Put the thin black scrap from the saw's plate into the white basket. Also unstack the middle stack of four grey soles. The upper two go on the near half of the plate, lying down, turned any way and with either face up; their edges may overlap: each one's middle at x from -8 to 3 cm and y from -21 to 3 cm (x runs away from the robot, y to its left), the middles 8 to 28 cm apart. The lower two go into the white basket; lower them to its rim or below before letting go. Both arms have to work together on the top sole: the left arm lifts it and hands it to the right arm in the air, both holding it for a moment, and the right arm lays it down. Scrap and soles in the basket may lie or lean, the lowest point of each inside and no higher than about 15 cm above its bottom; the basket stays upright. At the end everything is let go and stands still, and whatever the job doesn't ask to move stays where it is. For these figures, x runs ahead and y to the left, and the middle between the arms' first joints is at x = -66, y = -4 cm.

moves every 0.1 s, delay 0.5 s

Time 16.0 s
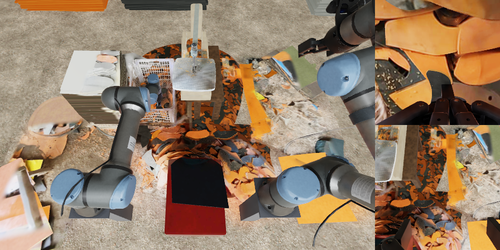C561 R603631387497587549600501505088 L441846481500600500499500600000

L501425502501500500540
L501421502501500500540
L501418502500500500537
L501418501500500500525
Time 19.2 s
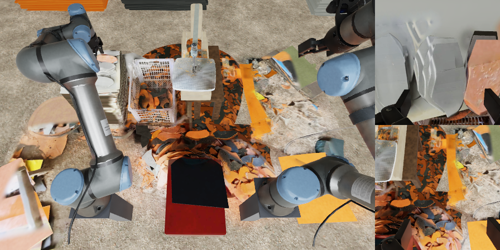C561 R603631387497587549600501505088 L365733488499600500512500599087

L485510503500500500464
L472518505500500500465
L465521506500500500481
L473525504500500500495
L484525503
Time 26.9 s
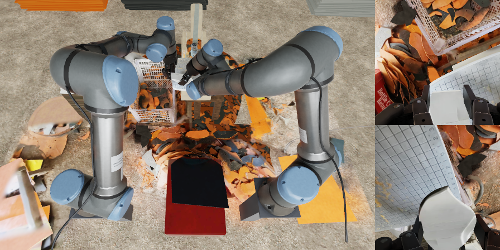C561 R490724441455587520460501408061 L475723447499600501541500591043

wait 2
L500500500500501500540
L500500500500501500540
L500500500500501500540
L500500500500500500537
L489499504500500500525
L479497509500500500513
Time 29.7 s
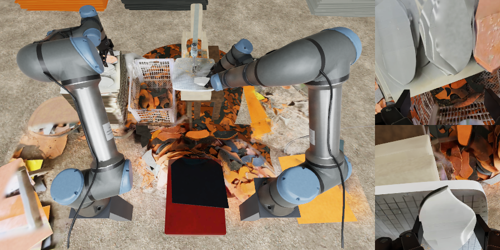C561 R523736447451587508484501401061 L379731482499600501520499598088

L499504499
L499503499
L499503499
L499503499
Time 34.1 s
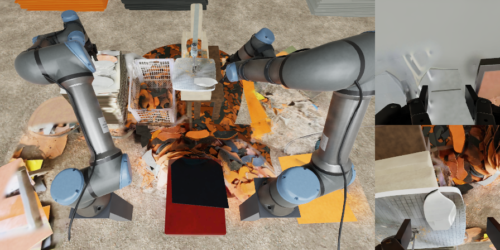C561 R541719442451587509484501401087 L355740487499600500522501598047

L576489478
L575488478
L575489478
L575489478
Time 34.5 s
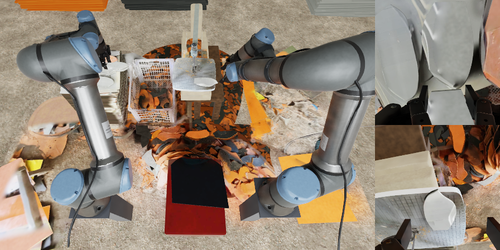C561 R541719442451587509484501401087 L381736479499600499522501598047

L576489478
L576489478
L576489478501501501490
L576489478
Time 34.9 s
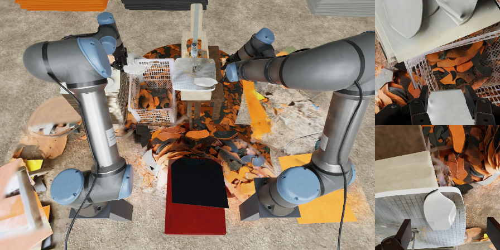C561 R541719442451587509484501401087 L407733470499600499522501598047

L575489478
L575489478
L562501481
L550511486
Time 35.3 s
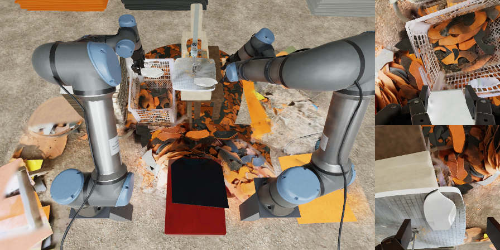C561 R541719442451587509484501401087 L434731461499600499522501598047

L530520493
L520523495
L508517499
L504512499
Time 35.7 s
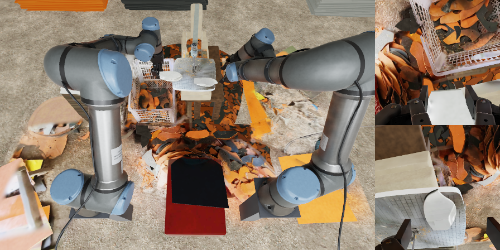C561 R541719442451587509484501401087 L461728452498600500523501597047

L501504500
hold
hold
hold
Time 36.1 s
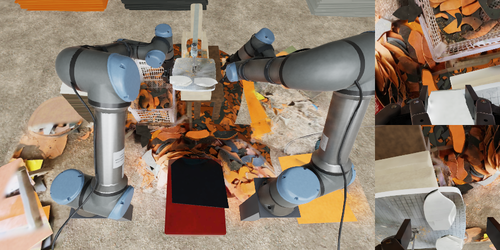C561 R541719442451587509484501401087 L472734449499600500523500597047

L500500500500500500540
L500500500500500500540
L500500500500500500540
L500500500500500500532
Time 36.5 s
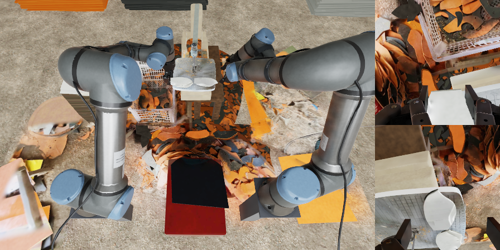C561 R541719442451587509484501401087 L473736449499600500523500597047

L494491501500500500520
L487482501500500500508
L468475506
L453475511500498500500
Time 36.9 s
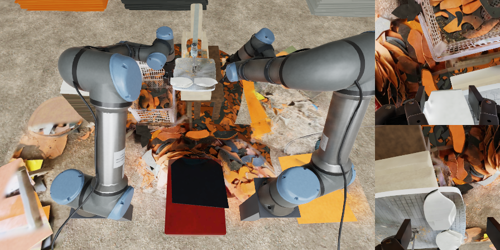C561 R541719442451587509484501401087 L473736449499600500523500597061

L435487517500497500500
L427496521500496499500
L421504523500496499500
L422504524500495499500
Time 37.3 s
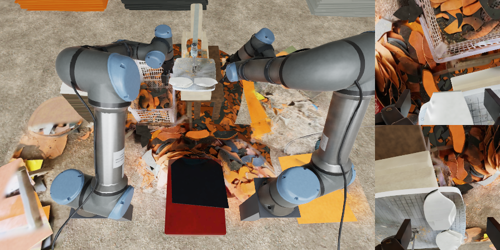C561 R541719442451587509484501401087 L470733449498600500523500597087

L422506524500495500500
L422505524501495500500
L421506523500496500500
L421505523500496500500
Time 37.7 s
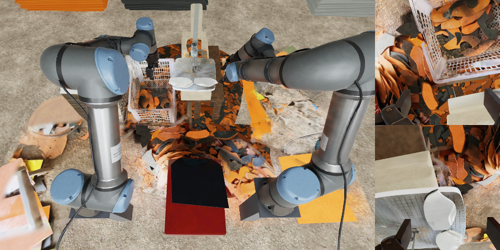C561 R541719442451587509484501401087 L448729456499600500520501598087

L421506524500496500500
L421506523500495500500
L421506523500495500500
L421506523500495500500
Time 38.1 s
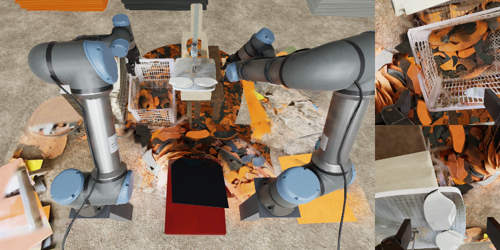C561 R541719442451587509484501401087 L420731465499600500514500599087

L427506521500496500500
L432505519500496500500
L450503514
L464502510
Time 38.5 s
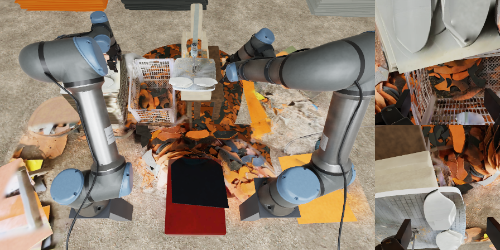C561 R541719442451587509484501401087 L392733474499600500508500600087

L483502505
L492501502
hold
hold
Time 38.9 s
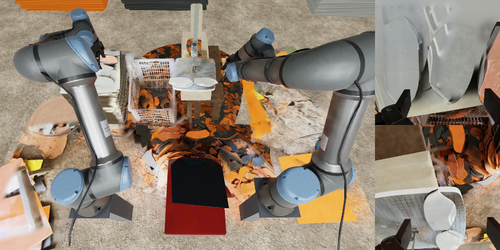C561 R541719442451587509484501401087 L367735482499600500503500600087

hold
L492506500500500500494
L486513501500500500494
L479522502500500500494
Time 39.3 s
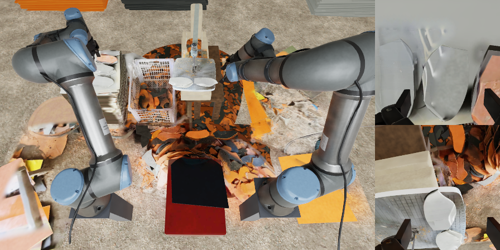C561 R541719442451587509484501401087 L361736484499600500502500600087

L478527503
L484530502
L492530501501501500500
L499522501
L500516500
L500509500
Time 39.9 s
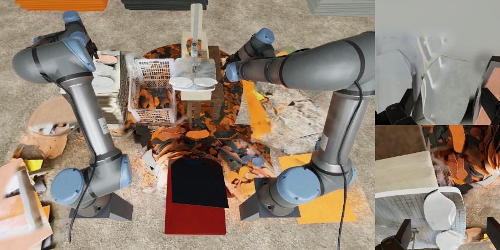C561 R541719442451587509484501401087 L356741484499600499502501600081

L500508500
L500505500
L500503500
hold
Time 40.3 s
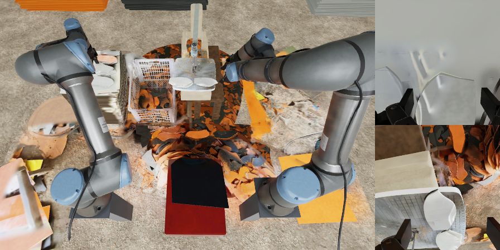C561 R541719442451587509484501401087 L353750485499600500503500600081

hold
L500501500500500500460
L500501500500500500460
L500501500500500500460
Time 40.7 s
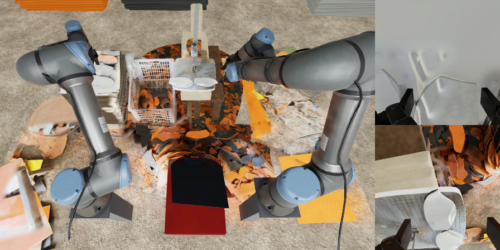C561 R541719442451587509484501401087 L353752485499600500503500600081

L500500500500500500460
L500500500500500500460
L500500500500500500460
hold
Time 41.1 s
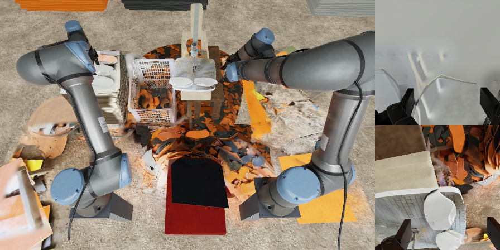C561 R541719442451587509484501401087 L353752485499600500503500600076

hold
L500490499
L500480499
L503466499
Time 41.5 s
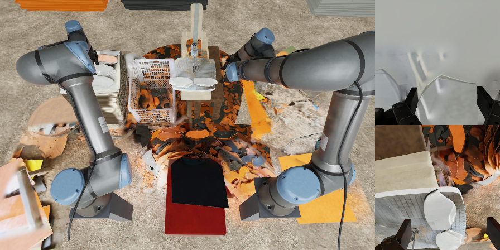C561 R541719442451587509484501401087 L353752485499600500503500600072

L507459501
L529467508
L549480514
L567492519
L571495521
L575498522
L575501521
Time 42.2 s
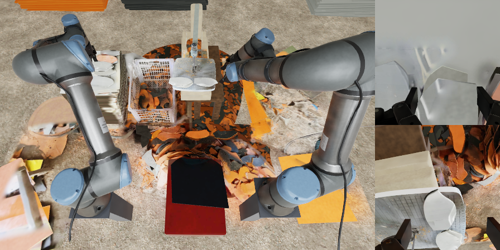C561 R541719442451587509484501401087 L355742485499600500503500600072

L575500521
L575500521
L570504520
L566510518
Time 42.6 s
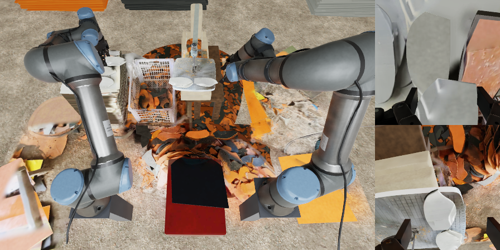C561 R541719442451587509484501401087 L377739491499600500503500600072

L553523515
L544533512
L527549507
L519558505
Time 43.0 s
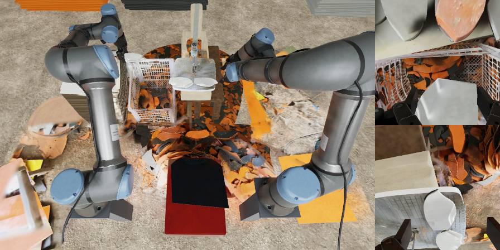C561 R541719442451587509484501401087 L404739498499600500503500600072

L508569502
L504573501
L501576500
L501576500
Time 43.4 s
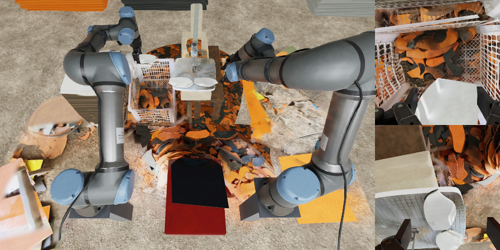C561 R541719442451587509484501401087 L422748503499600500503500600072

L501570500
L501563499
L501545500
L501532500
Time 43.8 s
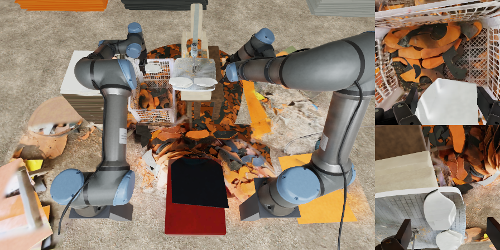C561 R541719442451587509484501401087 L425772504499600500503500600072

L500514500
L501506500
hold
hold
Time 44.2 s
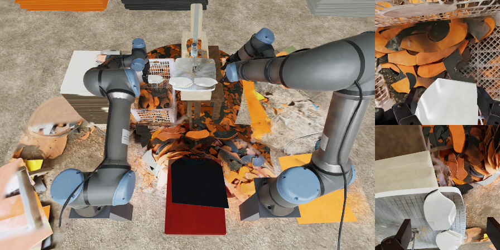C561 R541719442451587509484501401087 L425797503499600500503500600072

hold
hold
L500500499500500501516
L500500500500500501516
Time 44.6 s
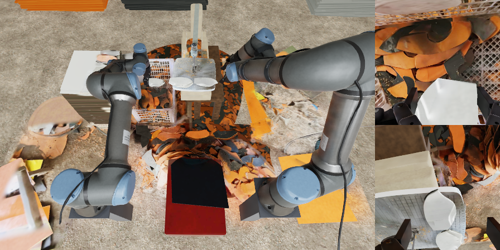C561 R541719442451587509484501401087 L425803503499600500503500600072

L500499500500500500516
L501498501500500500510
L500489499
L499478500
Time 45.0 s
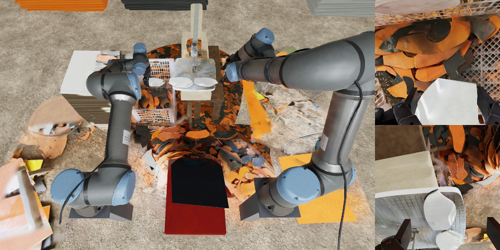C561 R541719442451587509484501401087 L425803504499600500503500600072

L499455501
L499441501
L499426501
L498422501
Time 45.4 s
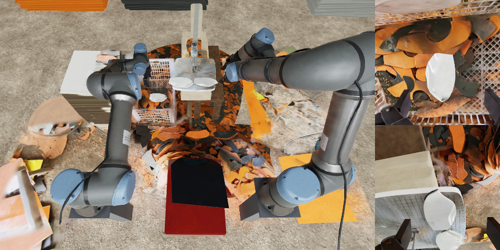C561 R541719442451587509484501401087 L426803503499600500503500600088

L498419501
L498419501
L492424499
L487430497500501500500
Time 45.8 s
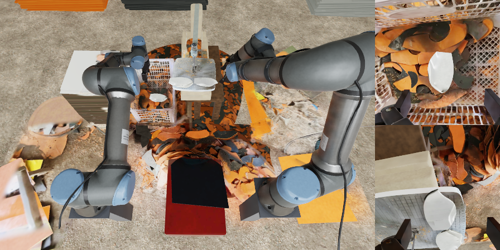C561 R541719442451587509484501401087 L425787503499600500503500600088

L475442493501502500500
L467453490500503500500
L452468484500504500500
L444477482500505500500
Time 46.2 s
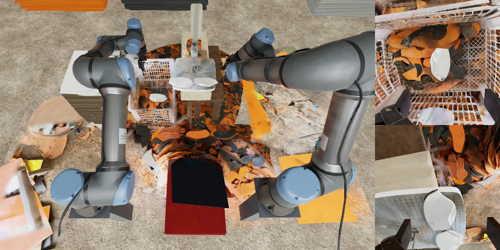C561 R541719442451587509484501401087 L425759503499600500503500600088

L432490477500506499500
L427495477500506499500
L424500475500506500500
L425499475501506500500
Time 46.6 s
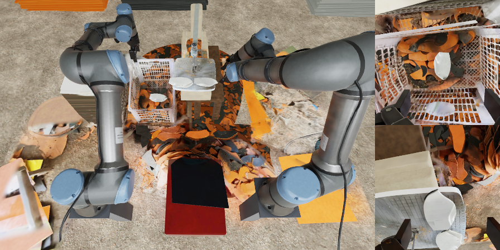C561 R541719442451587509484501401087 L416740501499600500506500600088

L430499477501506500500
L435499479500506500500
L453499485500504500500
L466499489500503500500
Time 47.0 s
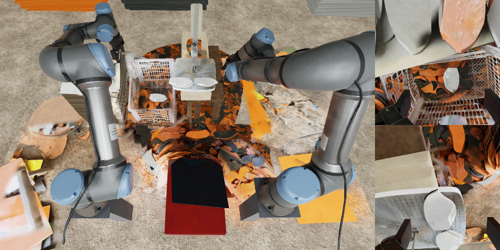C561 R541719442451587509484501401087 L392736493499600499513501599088

L484499495
L492499498
L499498500
L499498500
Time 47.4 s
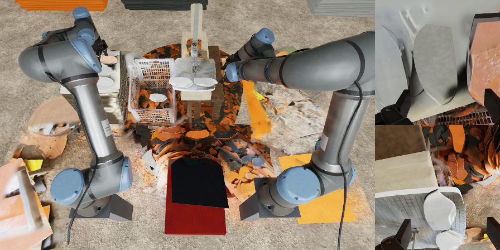C561 R541719442451587509484501401087 L368736486499600500521500598088

hold
hold
hold
hold
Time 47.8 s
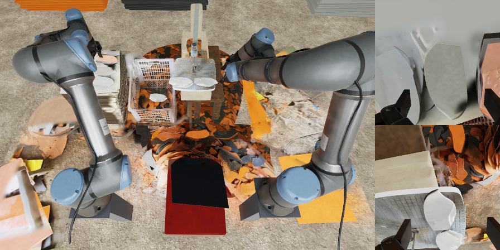C561 R541719442451587509484501401087 L362737484500600500522501597088

hold
L491506502500502500484
L483512504500504500484
L475522506500506500485
L475528506500506500500
L483533504500504500500
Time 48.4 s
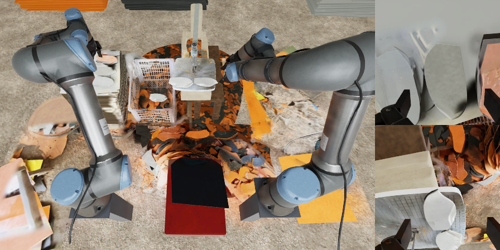C561 R541719442451587509484501401087 L362736484500600500522500597088

L492534502
L500528500
L501522499
L501514499
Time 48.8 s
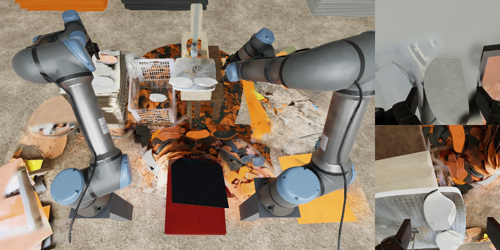C561 R541719442451587509484501401087 L356740485500600500527500596072

L501512499
L501508499
L501506499
L501504499
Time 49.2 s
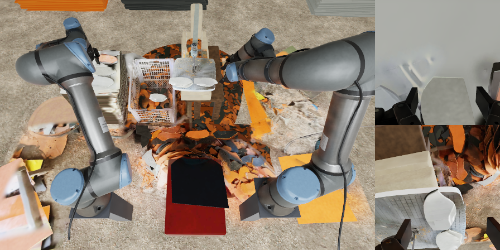C561 R541719442451587509484501401087 L353750486499600501530500596072

L501503499
L500502500
hold
hold
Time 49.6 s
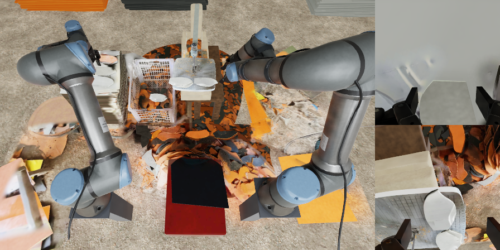C561 R541719442451587509484501401087 L353753486499600500530500596072

hold
hold
L500499500500500500460
L500499500500501500460
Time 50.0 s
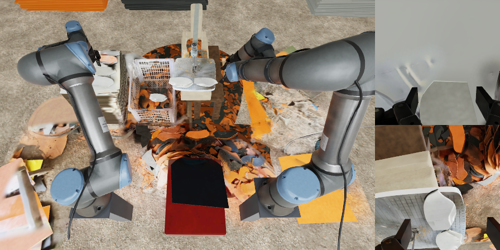C561 R541719442451587509484501401087 L353754486499600500530500596072

L500500500500501500460
L500500500500500500460
L500500500500500500460
L500500500500500500460
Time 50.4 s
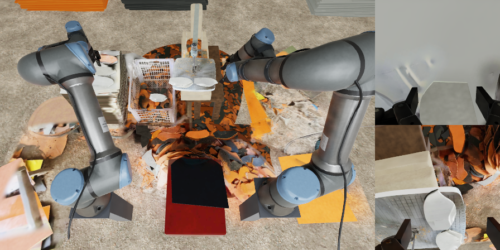C561 R541719442451587509484501401087 L353754486500600500530500596072

hold
hold
hold
L500489500
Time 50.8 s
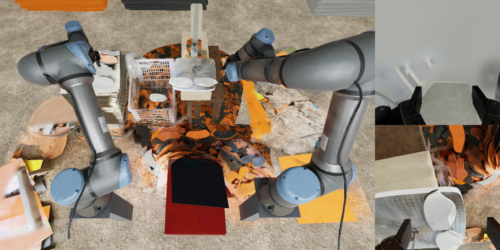C561 R541719442451587509484501401087 L353754486500600500530500595063

L500479499
L503464499
L505457500
L524465506
L542477513
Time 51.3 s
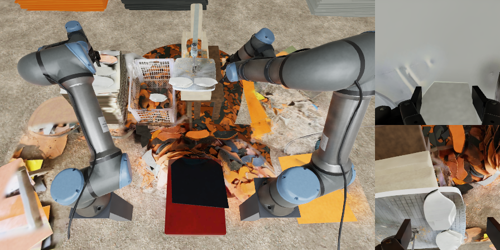C561 R541719442451587509484501401087 L353754486500600500530500595063

L563492519
L569496521
L575500522
L575502522
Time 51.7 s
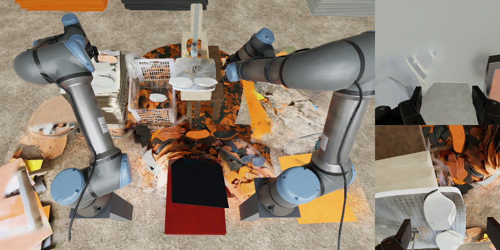C561 R541719442451587509484501401087 L353744485500600500530500595063

L575501522
L575501522
L570505520
L566510519
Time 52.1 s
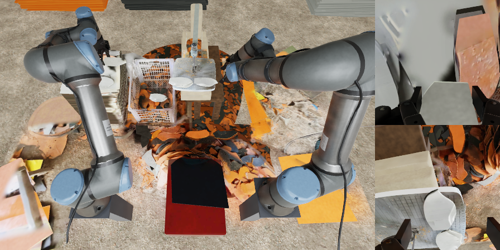C561 R541719442451587509484501401087 L372738490500600500530500595063

L554523515
L545533513
L529550508
L520559506
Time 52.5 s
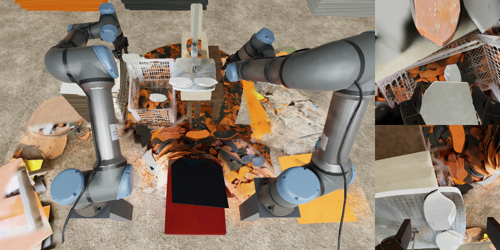C561 R541719442451587509484501401087 L402738499500600500530500595063

L508571502
L504575501
L500578500
L500578500
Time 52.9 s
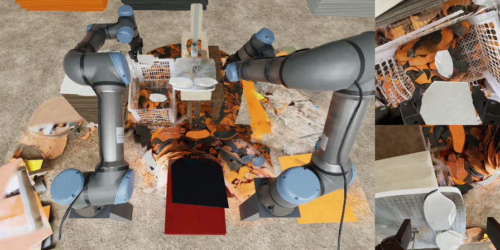C561 R541719442451587509484501401087 L421747504500600500530500595063

L500572499
L500565499
L500547500
L500534500
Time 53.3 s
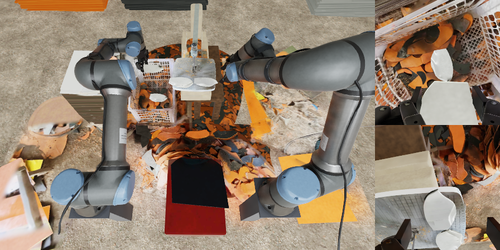C561 R541719442451587509484501401087 L424771505500600500530500595063

L500516500
L500507499
L500501500
hold
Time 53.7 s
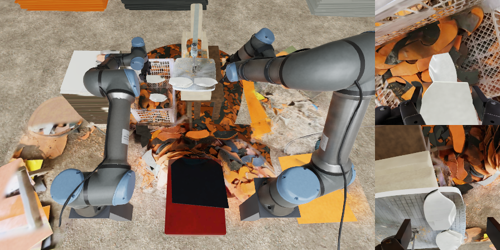C561 R541719442451587509484501401087 L424796505500600500530500595063

hold
hold
L500500500500500500525
L500500500500500500525
